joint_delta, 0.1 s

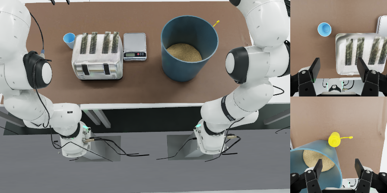R joints -3 -1 4 -87 -1 87 4, 548 -393 401, 1 -2 -100, -4 -100 2, 71. L joints -1 -7 -5 -93 -2 88 -2, 524 380 396, 2 -3 -100, -1 -100 3, 69. Camera -269 -8 1154, 36 -1 -93, -2 -100 1

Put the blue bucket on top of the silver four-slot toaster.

R496428493403515551479499 L469419457395486560414501
